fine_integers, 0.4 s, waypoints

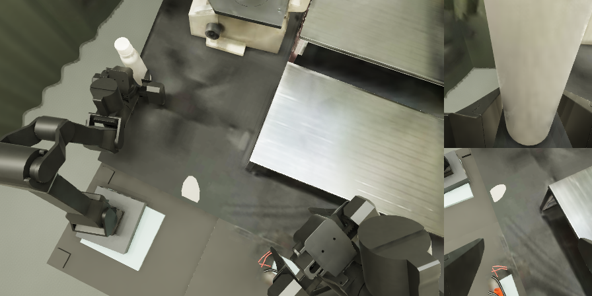R 136 -119 297, 23 48 -84, 89 -46 -2, 86. L 402 351 44, 90 16 -40, 18 -98 0, 42. Camera 140 9 752, 19 7 -98, 33 -94 0
13591,-11875,29674,-23528,-14292,-6682,8562,40205,35103,4430,-25379,-2318,-16686,4214

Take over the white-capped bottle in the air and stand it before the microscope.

13579,-11865,29658,-23531,-14297,-6673,8572,40222,35078,4517,-25314,-2309,-16777,8572
